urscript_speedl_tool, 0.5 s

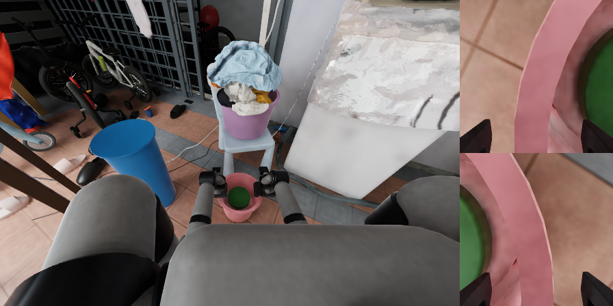R 161 716 399, -11 95 29, 99 10 6, 53. L -53 718 395, 11 95 28, 99 -10 -3, 53. Base. Camera 904, 0 73 69, 100 0 0

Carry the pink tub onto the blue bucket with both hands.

speedl(in_tool([0.005, 0.002, 0.008, 0.00, 0.01, 0.00]), a=5) # right
rq_move(255) # right
speedl(in_tool([0.012, -0.002, 0.005, 0.00, 0.03, -0.01]), a=5) # left
rq_move(255) # left
set_base([0.000, 0.000, 0.000])
